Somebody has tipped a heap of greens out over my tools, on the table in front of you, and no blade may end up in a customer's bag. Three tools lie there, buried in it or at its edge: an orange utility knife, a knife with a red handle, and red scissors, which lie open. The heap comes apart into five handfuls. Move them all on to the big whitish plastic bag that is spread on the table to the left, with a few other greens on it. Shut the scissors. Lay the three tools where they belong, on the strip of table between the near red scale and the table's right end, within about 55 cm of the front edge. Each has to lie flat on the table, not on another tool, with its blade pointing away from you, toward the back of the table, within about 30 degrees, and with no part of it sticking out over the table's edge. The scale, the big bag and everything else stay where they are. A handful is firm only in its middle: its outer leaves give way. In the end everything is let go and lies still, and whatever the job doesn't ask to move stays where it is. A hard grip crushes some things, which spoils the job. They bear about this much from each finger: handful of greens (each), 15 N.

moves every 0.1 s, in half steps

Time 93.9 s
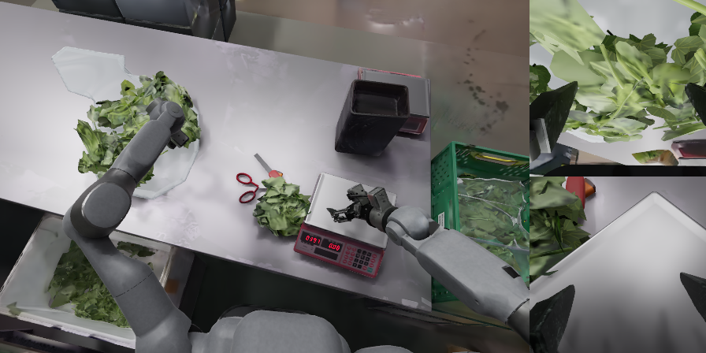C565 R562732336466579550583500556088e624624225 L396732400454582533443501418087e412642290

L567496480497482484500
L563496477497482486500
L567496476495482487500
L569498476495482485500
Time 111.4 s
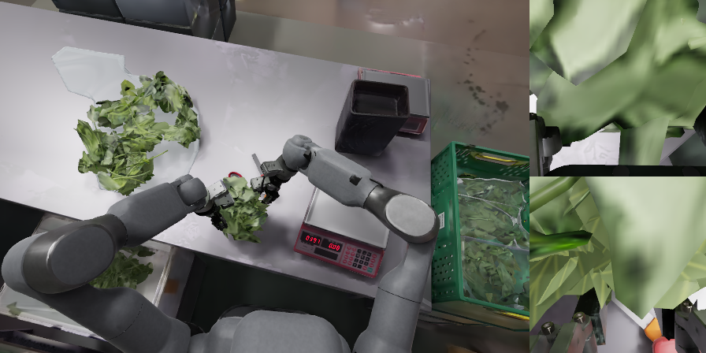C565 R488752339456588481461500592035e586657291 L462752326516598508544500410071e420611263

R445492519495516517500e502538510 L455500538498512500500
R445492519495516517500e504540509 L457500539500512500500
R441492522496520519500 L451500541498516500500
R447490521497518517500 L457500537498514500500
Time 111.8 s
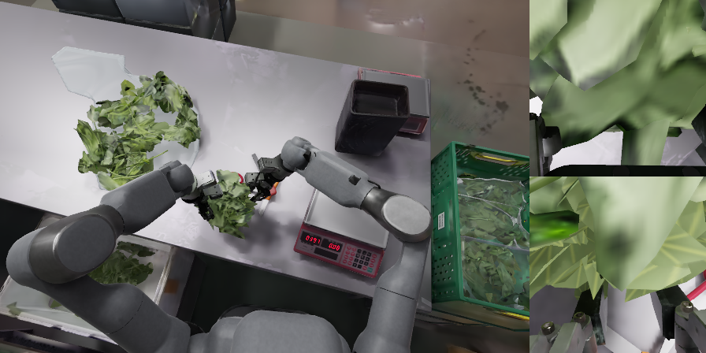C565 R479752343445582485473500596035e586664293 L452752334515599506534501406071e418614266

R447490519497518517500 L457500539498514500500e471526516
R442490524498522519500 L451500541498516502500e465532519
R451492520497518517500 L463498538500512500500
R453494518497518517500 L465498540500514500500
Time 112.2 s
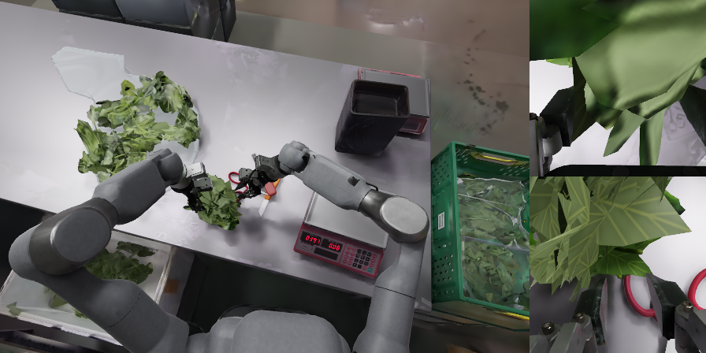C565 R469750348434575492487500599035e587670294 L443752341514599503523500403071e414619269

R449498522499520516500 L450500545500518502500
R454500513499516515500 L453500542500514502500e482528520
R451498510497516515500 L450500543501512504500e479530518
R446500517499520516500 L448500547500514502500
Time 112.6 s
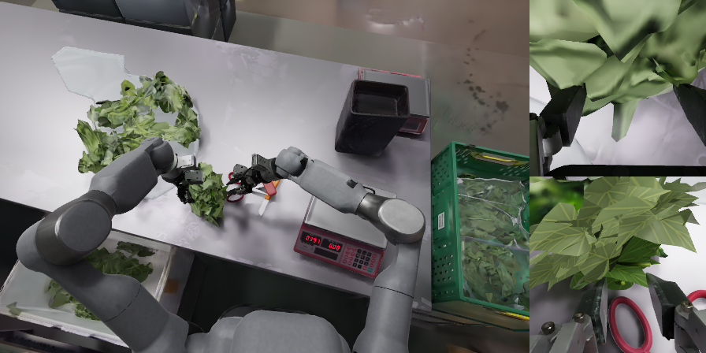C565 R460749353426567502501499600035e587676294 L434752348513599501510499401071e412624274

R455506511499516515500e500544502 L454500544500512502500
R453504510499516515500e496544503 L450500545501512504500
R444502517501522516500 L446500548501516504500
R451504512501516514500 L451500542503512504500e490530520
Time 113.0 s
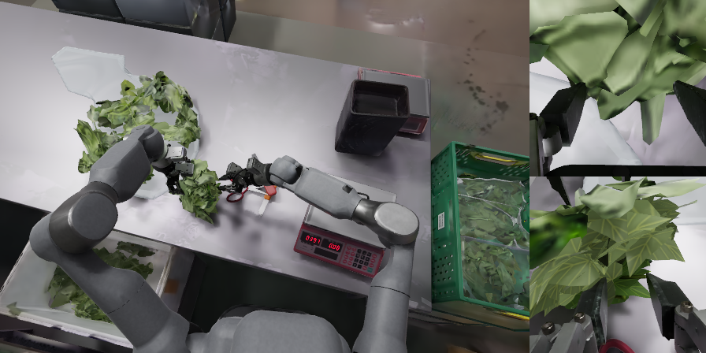C565 R451749358420558513516499599035e587684295 L424751357511599499499499400071e412629279

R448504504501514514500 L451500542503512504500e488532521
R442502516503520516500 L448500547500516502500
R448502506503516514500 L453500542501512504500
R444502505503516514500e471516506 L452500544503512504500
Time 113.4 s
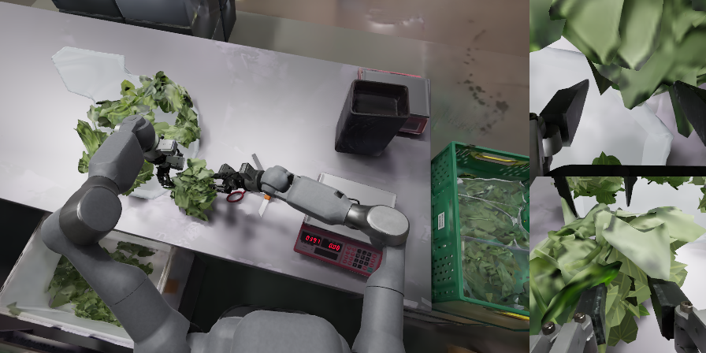C565 R442748363417549525529500596035e583691295 L415751364509600498488499401071e411635284

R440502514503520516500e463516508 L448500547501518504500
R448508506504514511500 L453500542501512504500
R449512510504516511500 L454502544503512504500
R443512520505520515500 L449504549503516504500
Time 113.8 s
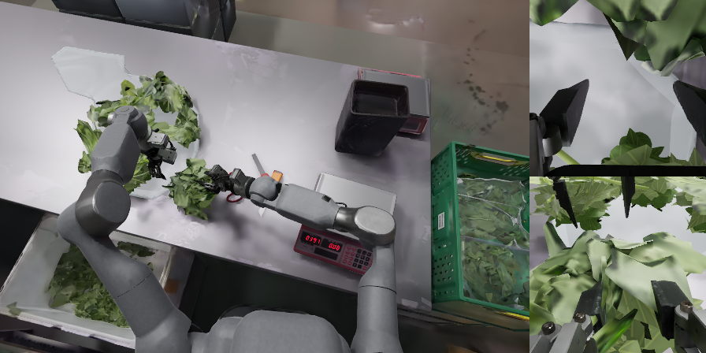C565 R432748367417540538542500591035e577695296 L406751372507600497476499403071e412642289

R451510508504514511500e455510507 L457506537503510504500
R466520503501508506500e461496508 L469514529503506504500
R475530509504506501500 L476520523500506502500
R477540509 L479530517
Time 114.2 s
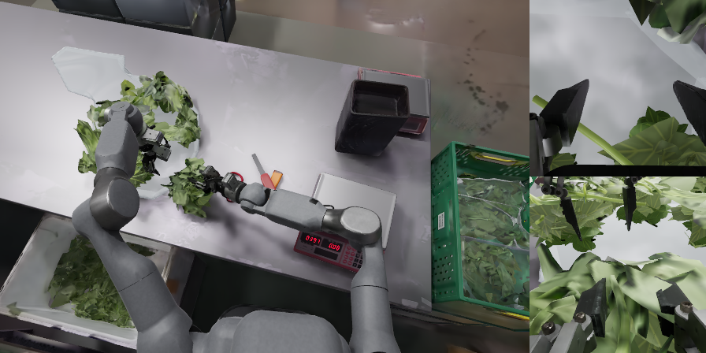C565 R425748370417532545548501588035e570697297 L400754377505600497470499405071e413650294

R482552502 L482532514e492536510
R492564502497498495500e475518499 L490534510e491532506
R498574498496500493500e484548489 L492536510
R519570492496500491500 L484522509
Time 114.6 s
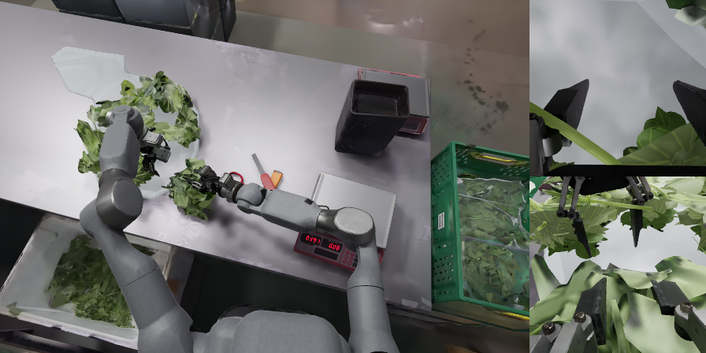C565 R422748370415529545547502588035e566699297 L398760379505600497470499405071e412656296

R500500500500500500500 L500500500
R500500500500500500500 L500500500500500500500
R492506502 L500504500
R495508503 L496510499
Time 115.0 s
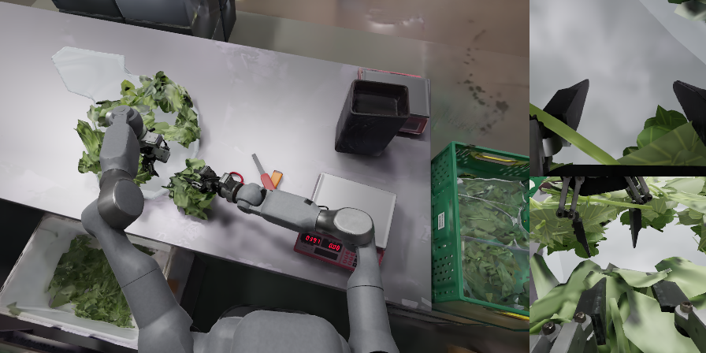C565 R421749371415529545547502588035e566700297 L397761379505600497469499405071e412657297

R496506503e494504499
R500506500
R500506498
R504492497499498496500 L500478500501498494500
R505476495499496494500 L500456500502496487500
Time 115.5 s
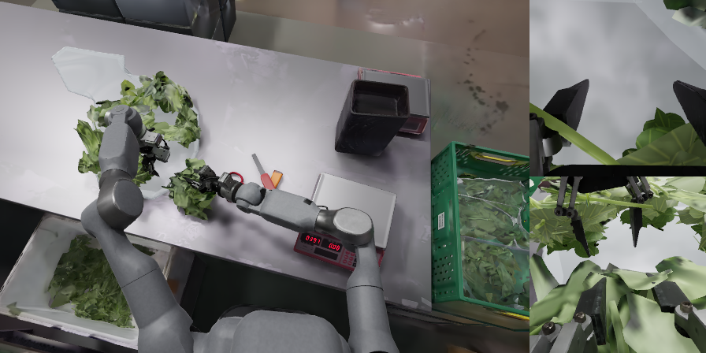C565 R421748370416531544547502588035e566699297 L398759378508600496470499405071e411657296

R511462494499494494500 L504436497505494483500
R514454497499494494500e516444507 L512430489504492481500
R527464494499496494500e524444505 L533444471504494479500
R536478489502494491500 L547462458502494479500
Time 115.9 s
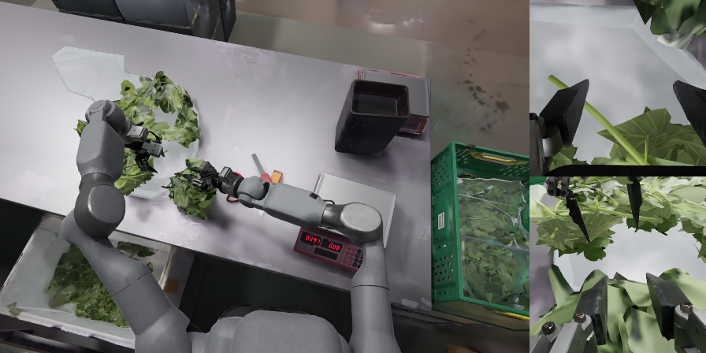C565 R424742368415535540543502590035e570691298 L402746375522598501475506403071e405651289

R540492486500494492500 L551472451500496480500
R543494483498494492500 L549476449500496482500e449472439
R549494478498494492500 L550478447500494482500e446478435
R553496477498494492500 L559476449502496479500
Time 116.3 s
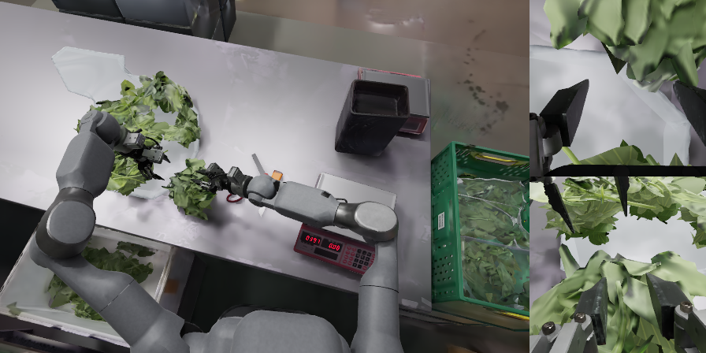C565 R432741364416540536539501592035e578685297 L411741366534594503480510402071e396646278

R560496474498494492500 L554478456503498483500
R565496470498492490500 L541482459501498485500
R549496480498494492500 L525492471498498492500
R540496486499496494500 L509500486
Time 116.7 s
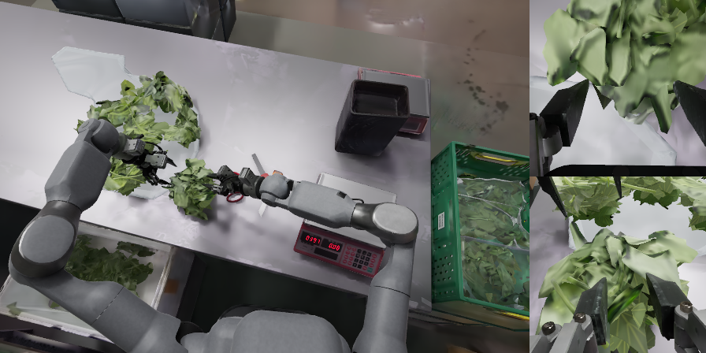C565 R442741359416545531535501594035e587681295 L419738360542591504482512402071e391643270

R539498482499494494500 L501504494
R542498483499496494500 L497504496
R534496489501498496500 L497504496e509488502
R521498492 L497504496e511486502
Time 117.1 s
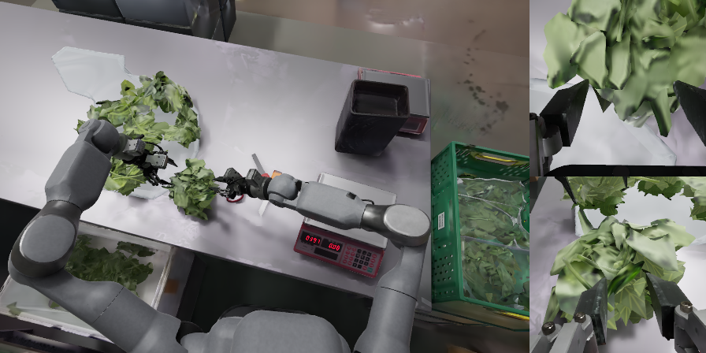C565 R449740355417548528533500595035e592678293 L419738360542591504483512402071e391643270

R517500494499498496500 L495504495
R517500494
R518496496500498498500
R515500495
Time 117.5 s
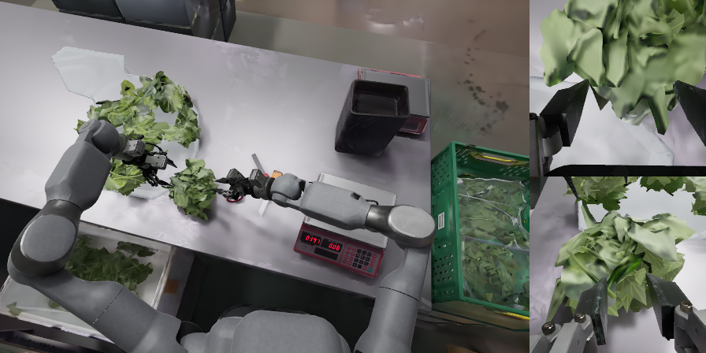C565 R451740354417549527531501595035e594677292 L419738359542591504483512402071e392642270

R514500497502498498500
R513500495
R516498497499498496500 Le511488504
R512500498 Le511488504
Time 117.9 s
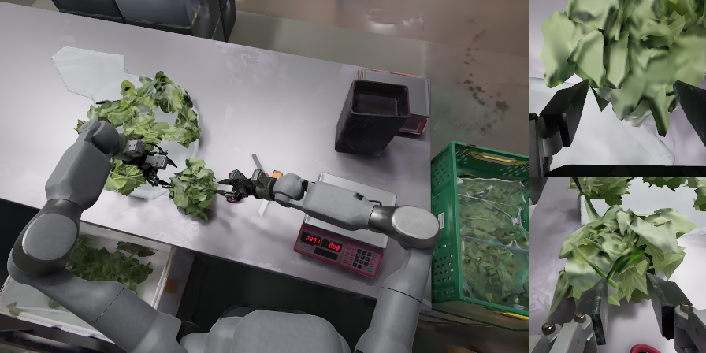C565 R453741352418551525530501596035e596676291 L419738359542591504483512402071e392641270

R507498503
R505500503
R505500503
R505500503
hold
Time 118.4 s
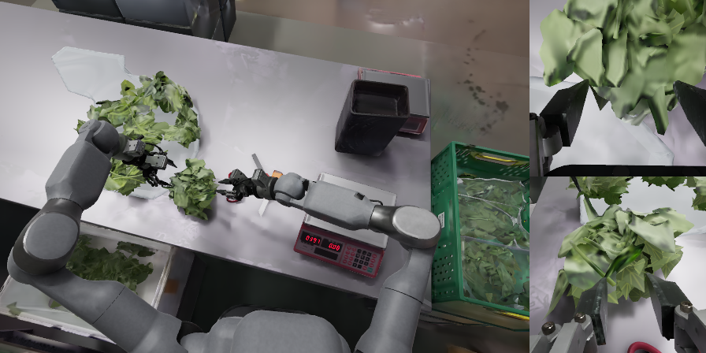C565 R454741353418551525530500595035e596675291 L419738359542591504483512402071e393640270

hold
hold
hold
L487520498502492500500
L476538495502484500500
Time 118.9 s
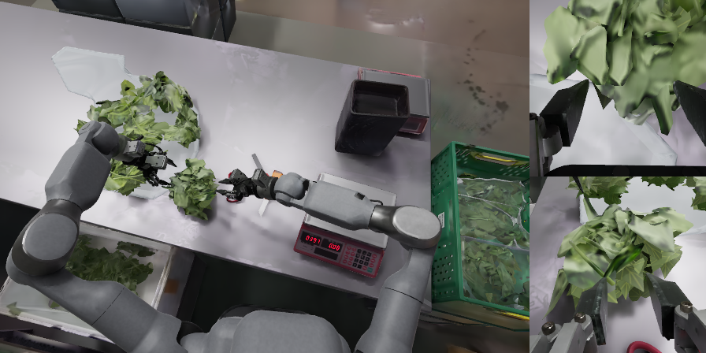C565 R454741353418551525530500595035e596675291 L417740360542591507486514402071e392641270

R496518503500496502500 L468560484498478498500
R493538504500492502500 L471568486498476498500
R493544504500494500500 L477554488498482500500
R492554502 L487558488496492501500
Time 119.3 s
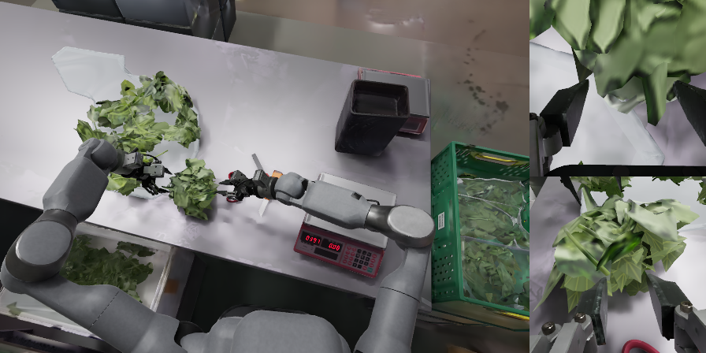C565 R453746354416550523526500597035e594679292 L412751358541591512500513401071e388644267

R490566502 L495564495
R493578497 L499568494e488538511
R495570495 L502552500e487534507
R496548499 L507530505
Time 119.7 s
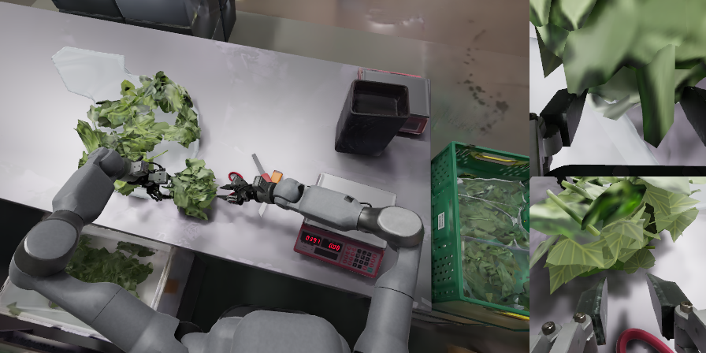C565 R453759354416550522526500597035e591685293 L412763357541591511500511401071e387649269

R488532500 L515516503
R478524500 L521510502
R481516498 L518506498
R481510498 L520502498
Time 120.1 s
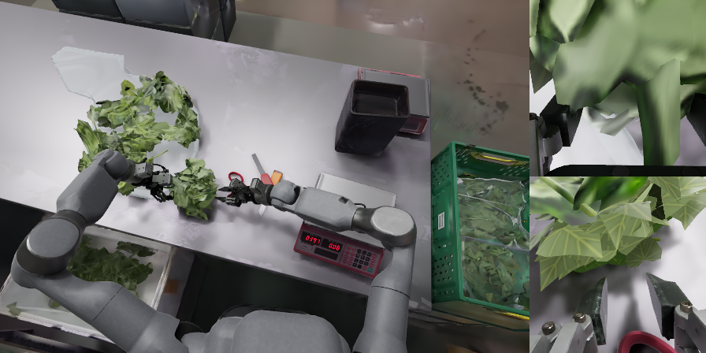C565 R450763354417550522526500597035e588687294 L414765357541591511501512401071e387650270

R480504502e477494509 L520500500
R478504500e475494509 L522500500
R486502501 L515498501
R488500502 L513498502
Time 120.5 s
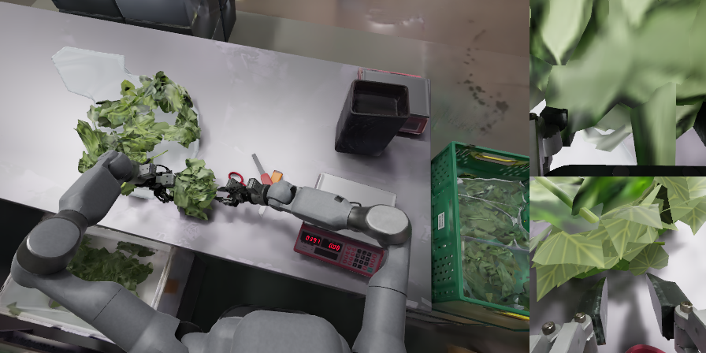C565 R447763354417550522526500597035e585687295 L417766356541591511501512401071e388649270

R486500503 L513498503
R484502501 L516498501
R484502499 L518498500
R484502499 L518498500
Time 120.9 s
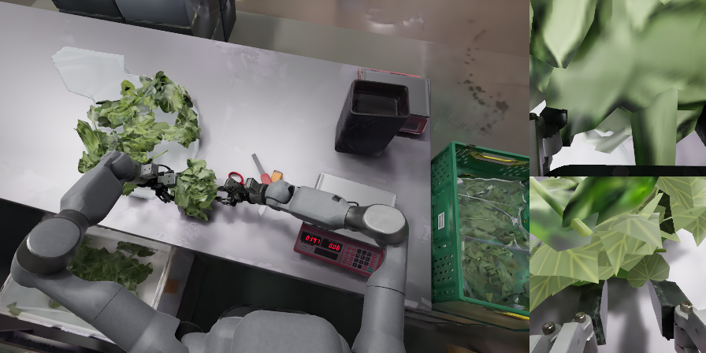C565 R446764355417551522526500597035e584687295 L418766357540591512501512401071e388649270

R485500499 L516498499
R489498498 L516498497e495506495
R492496500 L515498495e493506495
R492496500 L515498495
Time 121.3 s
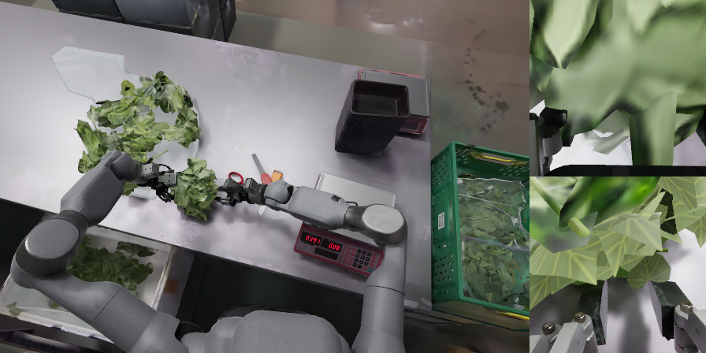C565 R445764355417551522526500597035e583687296 L418766357539591512502513401071e387649270

R492496500 L515500495
R492496500 L515500495
R492496500 L513500495
R492496500 L513498495
R492496500 L513498495
R492496500 L513498495
R492496500 L513498495
R492496500 L513498495
R492496500 L513498495
R489496498 L517498494
R485494499 L519496494
R485484499 L519486494
R488472500 L519476494
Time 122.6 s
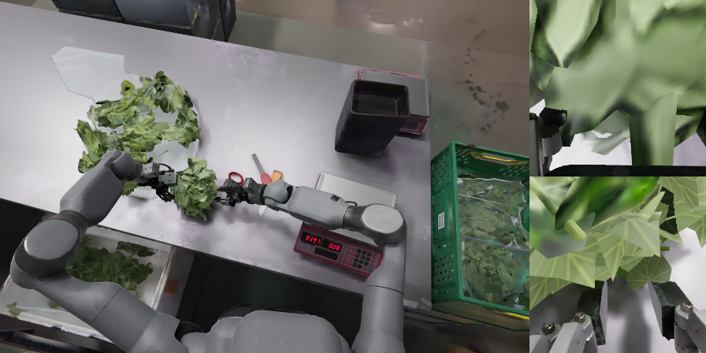C565 R445764355417552522526500597035e583687296 L419764358539591512502513401071e387649270

R488472500 L519482492
R486474503 L515492493
R488478500 L514498491
R488478500 L514498491
R488478500 L514500491
R488478500 L514500491
R488478502 L514500491
R486478503 L513500491
R486478503 L513500491
R486478501 L513500491
R486478501 L513500491
R486478503 L513500491
R486478503 L513500491
R484458503 L511480494
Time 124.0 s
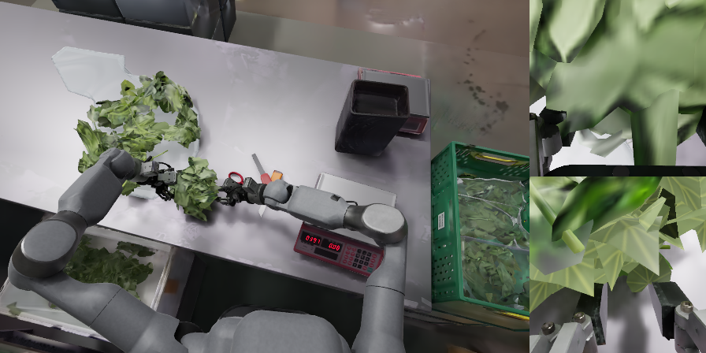C565 R445764355418552522526501597035e583686296 L419762358539591512501513401071e387648269

R482436504503500505500 L509458496
R465424517504506511500 L493450514500508502500
R449426529505512515500 L475454529500512508500
R436444535507518517500 L464470544500514512500
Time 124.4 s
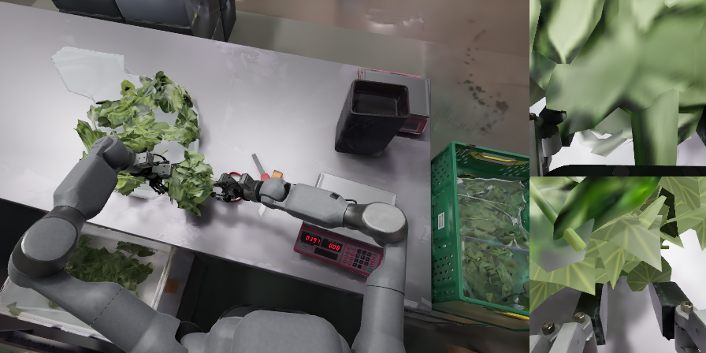C565 R441755358417549528532500595035e581685296 L415753362536593511496513401071e390646271

R430460539508520519500 L461486549500514512500e526518548
R444472526505514515500 L473500530498510509500e517520535
R445474530505514515500 L474504532498510509500
R439476539508518519500 L466506542500514510500
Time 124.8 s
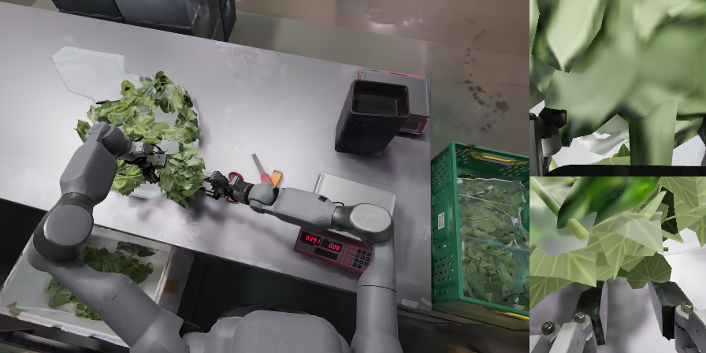C565 R432754364417541539542500591035e575690297 L406752371529595510488514402071e394649278

R451476528507514515500 L479506527499510506500
R463484520504508509500 L488516513496506503500
R468490523504506509500 L492522512498506502500
R470502522504504507500 L492532510
